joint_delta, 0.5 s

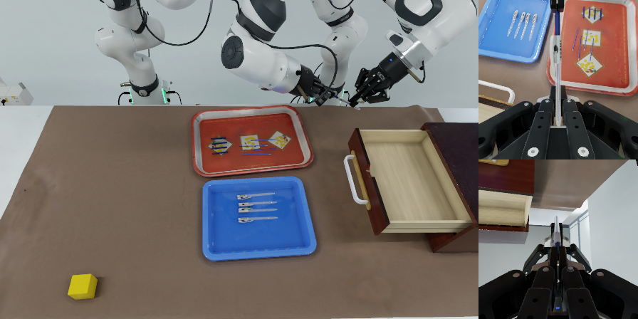R joints 23 19 27 -91 53 130 94, 415 241 313, -23 80 -55, -96 -27 2, 4. L joints 46 -42 -29 -142 -57 89 113, 391 333 259, 16 -61 -78, -97 -24 0, 8. Camera 1049 -38 875, -59 3 -81, 2 100 2

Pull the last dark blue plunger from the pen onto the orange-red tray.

R465448496463522473482496 L506497500490509506508492
